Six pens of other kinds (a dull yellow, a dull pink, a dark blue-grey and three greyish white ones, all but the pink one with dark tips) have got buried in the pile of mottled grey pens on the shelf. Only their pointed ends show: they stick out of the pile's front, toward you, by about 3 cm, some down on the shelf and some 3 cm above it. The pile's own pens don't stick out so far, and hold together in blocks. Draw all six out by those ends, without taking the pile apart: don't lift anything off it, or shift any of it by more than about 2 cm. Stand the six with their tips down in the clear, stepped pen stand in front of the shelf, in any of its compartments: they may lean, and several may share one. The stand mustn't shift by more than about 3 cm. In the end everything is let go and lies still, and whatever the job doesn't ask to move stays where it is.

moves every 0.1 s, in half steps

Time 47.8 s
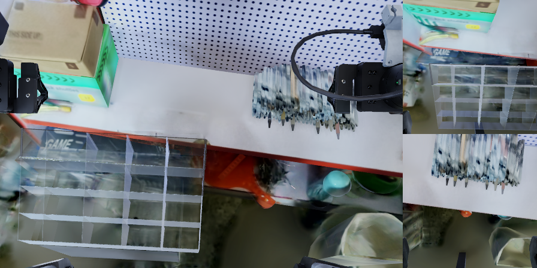C562 R568601324500588547600500499098 L431600322501588547600499500098

R492528506504502500460
R485556515508504500460
R481570519510506500460
R479562529518508497467
R482554541524510497477
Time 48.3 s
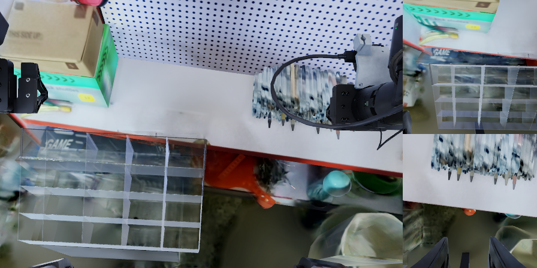C562 R565615324500589545600501499030 L431600322501588547600499500098

R484552541526512497493
R486552545526512497500
R488552547526512497500
R488550547526512499500
R488550547528512499500
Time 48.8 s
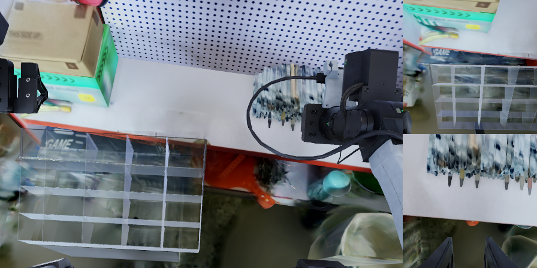C562 R561632328503586550600500494027 L431600322501588547600499500098

R488552549528512499500
R488546549528512499500
R490546552528512499500
R492548554528512499500
R492550552526512499500
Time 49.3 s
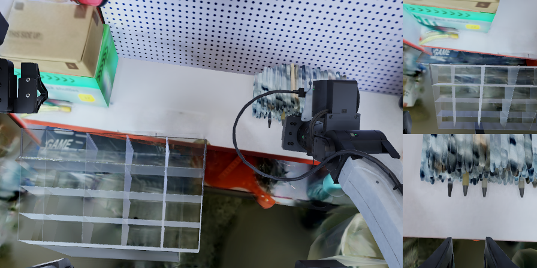C562 R558647332506582557599500490027 L431600322501588547600499500098

R496530542522510499500
R498516542520508499500
R500510542518506499500
R500520536514506499500
R499522526510504500500
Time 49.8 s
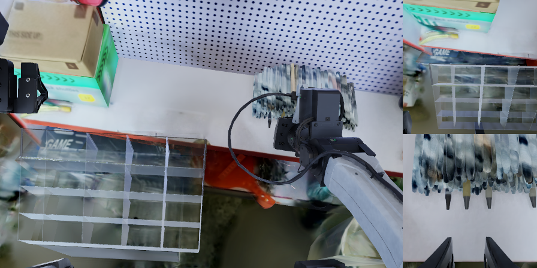C562 R557654337508578561599500487027 L431600322501588547600499500098

R499516522510504500500
R497510522510502498500
R497510520510502498500
R499512518508502498500
R499512516506502500500
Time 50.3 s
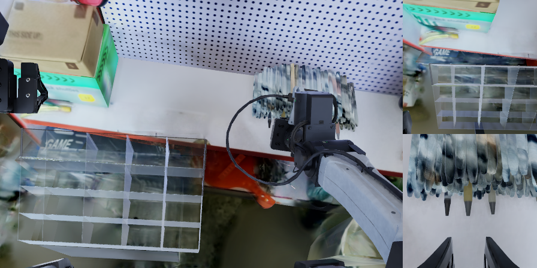C562 R557658340509577563599500486027 L431600322501588547600499500098

R499510514506502500500
R499504512506502500500
R500502508
R500498506
R500500504
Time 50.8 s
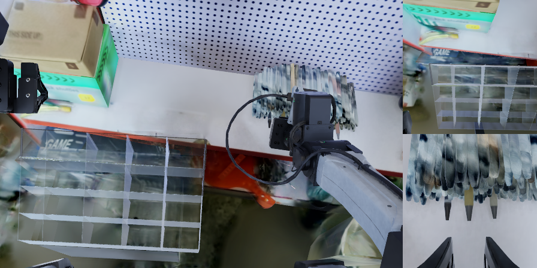C562 R557659341509576564599501486027 L431600322501588547600499500098

hold
hold
hold
hold
hold
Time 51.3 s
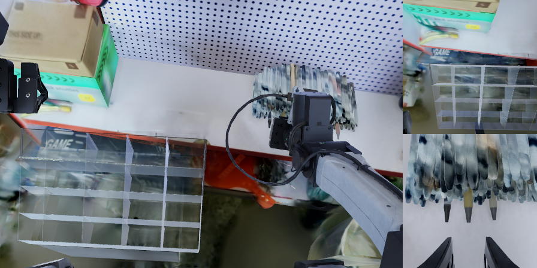C562 R557659341509575565599501485027 L431600322501588547600499500098

hold
hold
hold
R501520518
R504540536
R506548550
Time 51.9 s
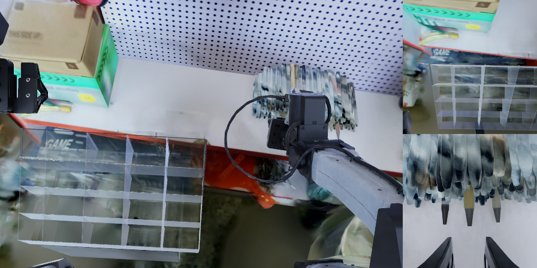C562 R557665343510577563599500485027 L431600322501588547600499500098

R509536560
R507504560510500502500
R507484558514500501500
R504474544514498501500
R503478530510498502500
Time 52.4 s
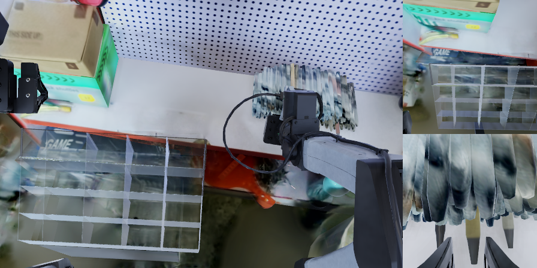C562 R557670349510577563599500484027 L431600322501588547600499500098

R503484520506498500500
R503486516
R503486516
R503486516
R503488514504498500473
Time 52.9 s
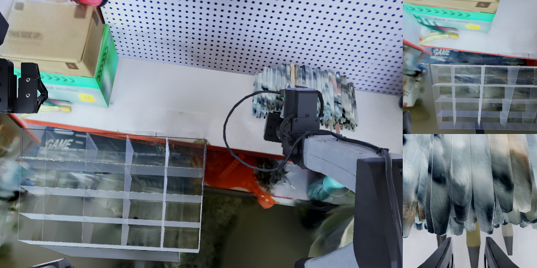C562 R558668351510576565599500484018 L431600322501588547600499500098

R502492508502498500473
R500498502500498500491
R498500500500498500493
R498500500500498502493
R500500500500500502493
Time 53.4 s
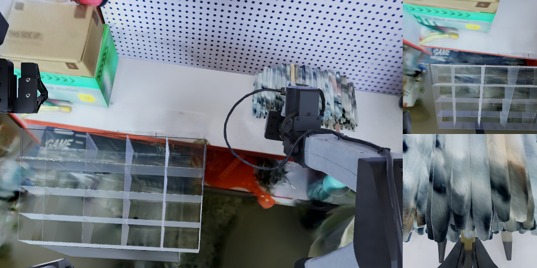C562 R558668351509575565599500486008 L431600322501588547600499500098

R497506470496504500493
R493514440492506498493
R494516412492508498493
R493514394492508498493
R496514412492506498493
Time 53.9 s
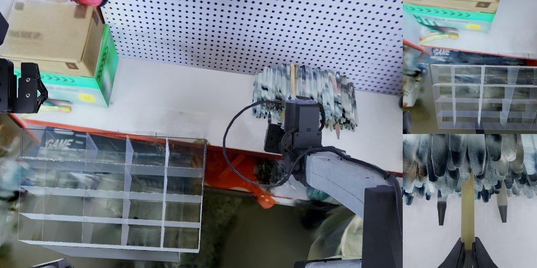C562 R557668341510576565599500485008 L431600322501588547600499500098

R496516412490506498493
R498518408490506498493
R498518420492506498493
R500522416490506498493
R500522414490508498493
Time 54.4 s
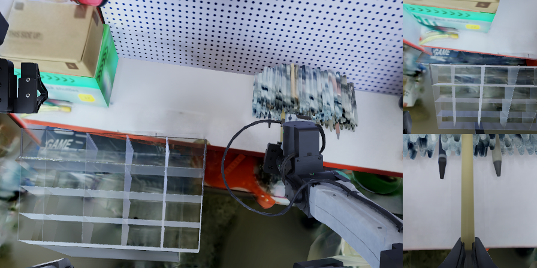C562 R555668330510576565599500485008 L431600322501588547600499500098

R500524412490506498493 L525510515498504490463
R502524418490506496493 L549520528495508480463
R505524430490508496493 L572530541493510472481
R505524436490506496493 L582534548494510466500
R507520442492506496493 L584534550494510464500
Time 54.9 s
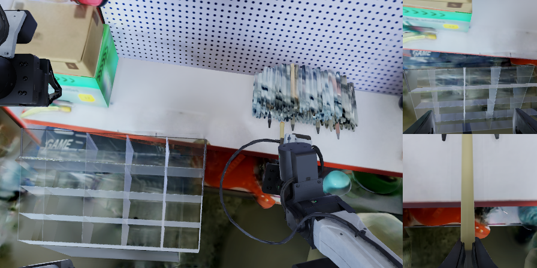C562 R554669319510576564599500485008 L440605327513590542599488494062

R508520446492506496493 L584530550496510464500
R504498454498498498493 L586528552496510462500
R502480462504490500493 L588528552496510462500
R499462468510484502493 L588528552496510462500
R489468478508476502493 L588528552496510462500
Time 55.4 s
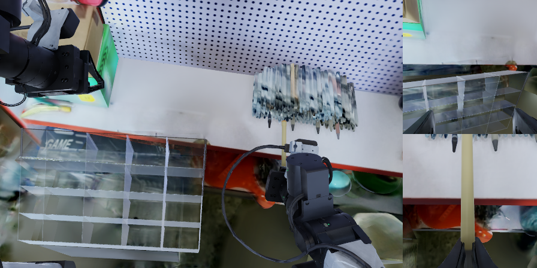C562 R553661315505569572599503490008 L455612336533587536594469489062

R479476487504472500493 L590528550496510460500
R472474499506470500493 L590528550496510460500
R461474516510470502493 L592526548496512460500
R455468532516470503493 L592526548496512460500
R452466542522470505493 L592526548496512460500
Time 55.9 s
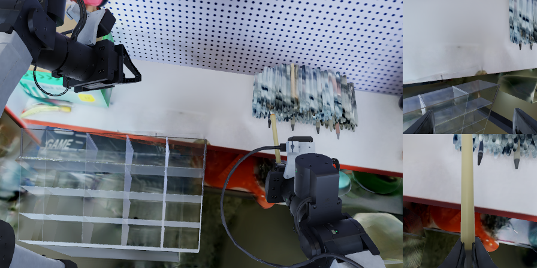C562 R549657316494566575600504504008 L469618343550581530587452485062

R450466550526470505493 L592526546496512460500
R447464557530470507493 L592526544496512460500
R445466559530470509493 L592524544496514458500
R443472559532468509493 L594524542494514458500
R441472557532468509493 L594526540494514458500
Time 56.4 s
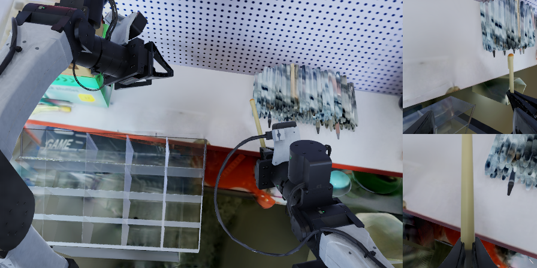C562 R541656325480560578598505521008 L485626352567571522574435483062

R440474555534468508493 L594524538494514458500
R440472555536468508493 L594524534496512462500
R438472553536466508493 L593526530498512466500
R442472547534468508493 L589526526499510470500
R454464536530474509493 L567516519499508476500
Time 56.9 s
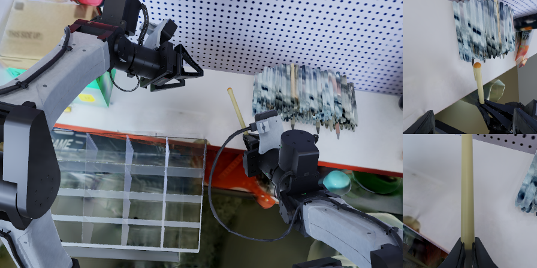C562 R532659335465550579592505538008 L501634357580558515560422482062

R454458538532476509493 L555514516499506482500
R456456542532476509493 L547512512501504488500
R458466540528478509493 L545514510502502490500
R461468532526480507493 L542518504500504492500
R467466526524482507493 L534520504500502494500
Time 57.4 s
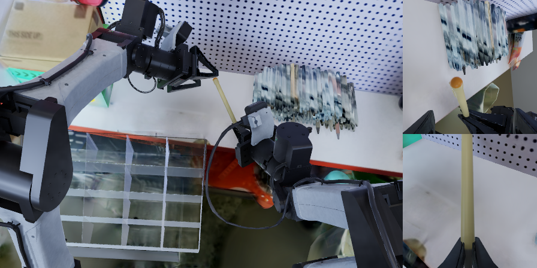C562 R526658342454540579587503549008 L510636359583554514555419480062

R475468517520486505493 L522516505
R482472509514490503493 L518516505
R488478503510494504493 L518516505
R492484500506496502493 L520520505
R494488500506496502493 L522522505
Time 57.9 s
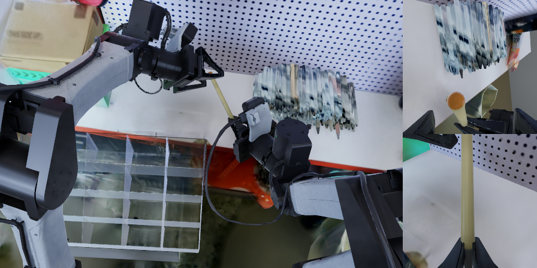C562 R523655344449534579584501554008 L513637360584552514554418480062

R494490498 L520524505
R494490498 L514518505
R496494498 L510514506
L506512504
L506512504
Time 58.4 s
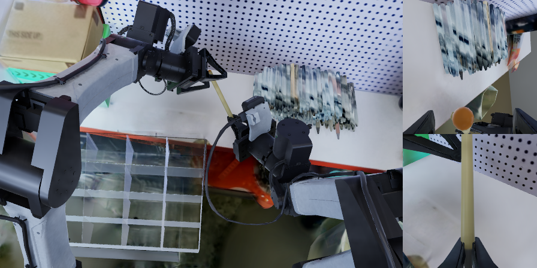C562 R523654344448532579584501555008 L515639360584552514554418481062

L506512504
L506512502
L504512502
L502508500
L500504500
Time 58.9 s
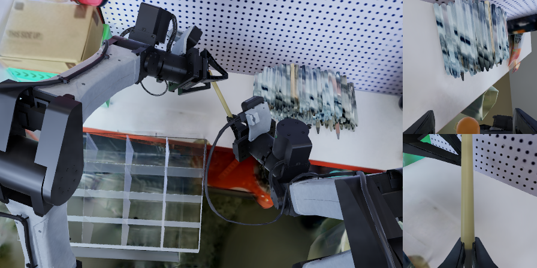C562 R522654344448532579584501555008 L516640361584552513554418480062

hold
hold
hold
L500500500498500500460
L500500500498500500460
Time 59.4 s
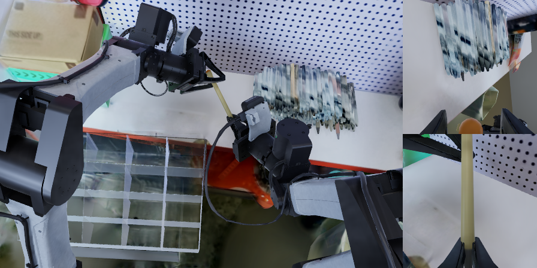C562 R522653344448532579584501555008 L516640361584552513554418480032

L500500500498500500460
L500498500500500500477
L500496500500500500490
L502496498500502500493
L502496498500502500493
L500494498500500500493
R502502498498500500519 L500494500
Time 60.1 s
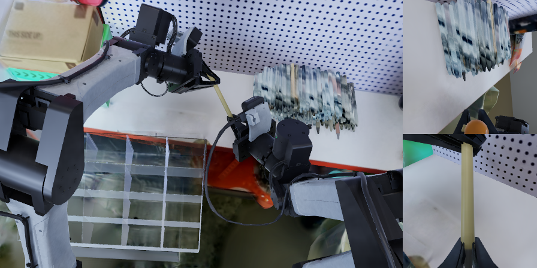C562 R523653344448532579584500555009 L516641361584552513554418481008

R504502496498500500519 L500496500
R515494477498500500515 L494488510
R528488461 L487478523
R548490456492510498500 L469458513510500508493
R564498463484518497500 L450448496519502515493
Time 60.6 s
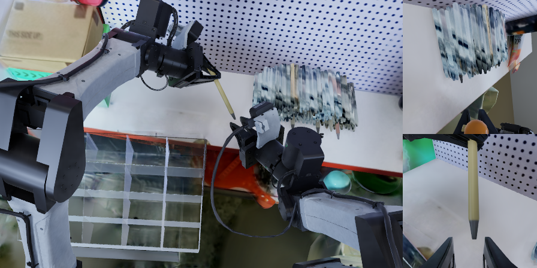C562 R526648339449529581584500553025 L515638362583554513555419480008

R565512471476522495500 L439448485523500521493
R571528475470524493500 L423438476531498523493
R575540477464526494500 L415432470537498524493
R577542478464528494500 L408448466535498526493
R579534480466528494500 L402468466533498529493
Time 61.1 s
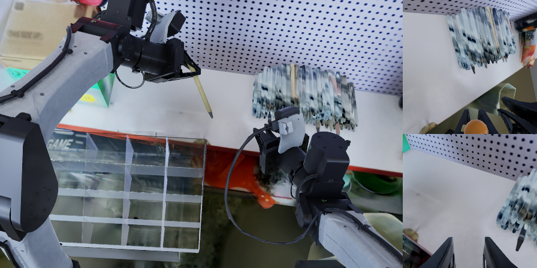C562 R540649334462540584592504540025 L502628357576561523565431468008

R579522486470526493500 L402484464531498531493
R580514490472526493500 L404492464531500531493
R578512490472526495500 L402488464533500531493
R578512488472526495500 L402486466535500530493
R576510489474526495500 L404488466533500529493
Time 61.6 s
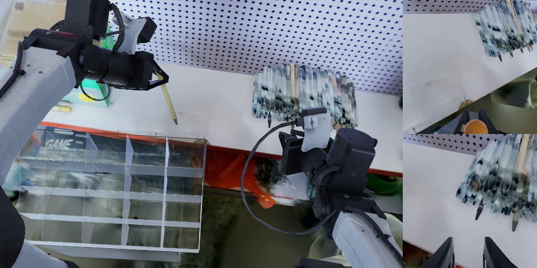C562 R555650332478552582597506522025 L485627351566567534575448458008

R578508488474526493500 L404490464533500529493
R578506490474526493500 L404494464533500531493
R578506490476526493500 L408496464533500531493
R580510492474526495500 L408496464533502531493
R582514490472526495500 L408498464535502530493
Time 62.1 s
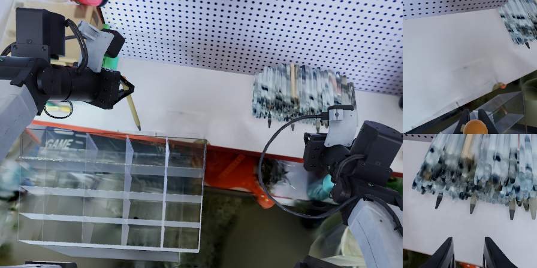C562 R568650331491561579600505507025 L470626345556569545581466452008

R580510492474526495500 L410500466533502531493
R574510495476524495500 L418506464529502527493
R566512497478522495500 L428506467527504521493
R558514499480520497500 L441510469521504517493
R550510500482516497500 L453506474519504513493
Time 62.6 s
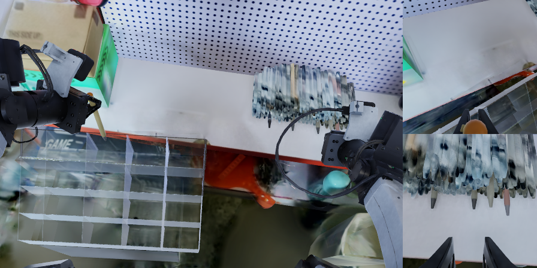C562 R580652331504571571600503492025 L454629337546570555585484450008

R544506500486514497500 L467500477516506509493
R534502498488512497500 L481496483514506505493
R524508503492508496500 L491494488512506501493
R518510509492506498500 L500494492510504500493
R517512513494504498500 L500494494508504500493
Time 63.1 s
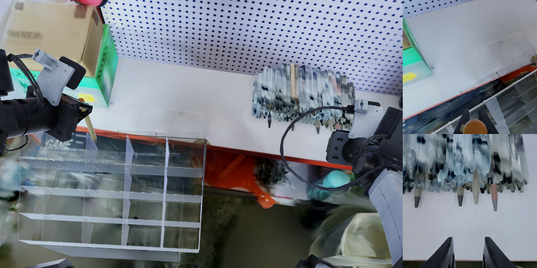C562 R584654331508574566599502487025 L450630335543570557585490448008

R517508517 L500492496508502500493
R519504521 L500490496508502500493
R517502525 L500492498508500500493
R515498523 L500494500
R513494519
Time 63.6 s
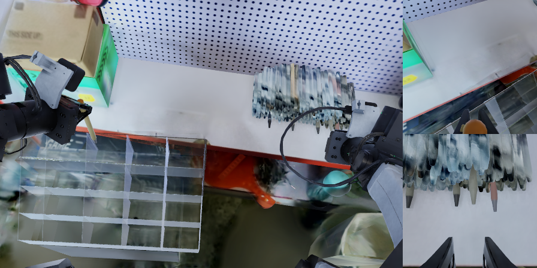C562 R585658333508576564599501486025 L450629334544568559584491447008

R513490515
R513490515
R513490513
R513492511
R508492510
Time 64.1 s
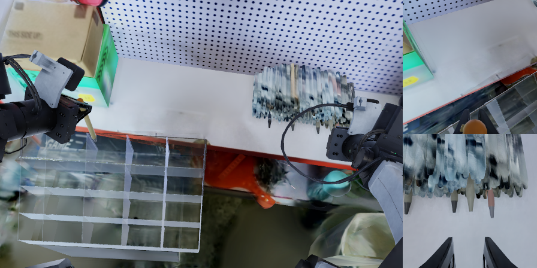C562 R586656335509575565599500486025 L450629334544567559584492447008

R506498504
hold
hold
hold
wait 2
R503520520 L500520500
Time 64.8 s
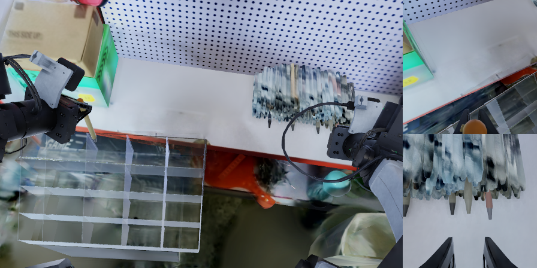C562 R587656335510575565599500485025 L450629334544567559584492447008

R506542542 L500538500
R506556554 L500550500
R505546560 L498556504
R509528564508500498500 L498562510
R511510556510500496500 L497570512
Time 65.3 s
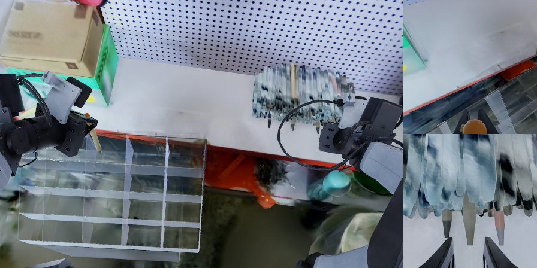C562 R588667342508578562599501485025 L450639333544568558584490447008

R508502540510500498500 L497574514
R503498520506500498500 L497560516
R498498510 L495544518506500502493
R496500506 L495528520508500502493
R494502502 L497522518506500502493
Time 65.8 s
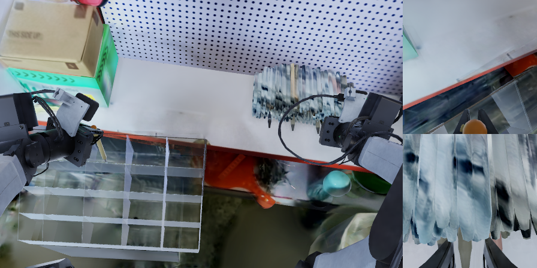C562 R589667347510575565599501484025 L450653333544568558584490447008

R494504502 L497520512
R496504502 L498516508
R496504500500500500474 L498510506502500500521
R498502500500500500474 L498508506502500500521
R498500500500500500491 L498506504500500500516
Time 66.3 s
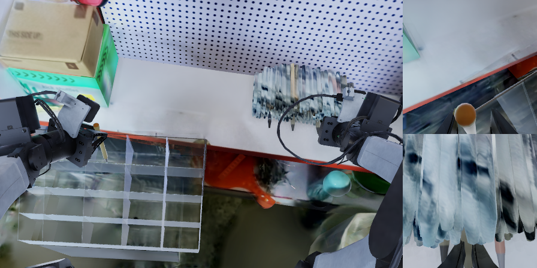C562 R589668348510575565599501485008 L450654334544567559584492447027

R498502498500500500493 L500506502
R500502498500500500493 L500508502
R500500498500500500493 L500508502
R493508468496496502493 L496478494
R485514441492494504493 L491446488
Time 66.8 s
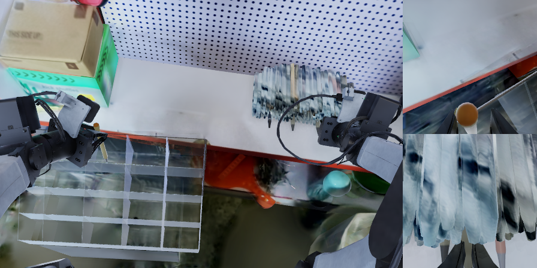C562 R588668347510575565599501485008 L450654334544568559585491448027

R480514413492492504493 L497422488496500496500
R473514397492492504493 L508406492494502492500
R476514417492492504493 L514430491490504490500
R474516417492492504493 L528446491481504485500
R474518413492492506493 L542450494475504481500
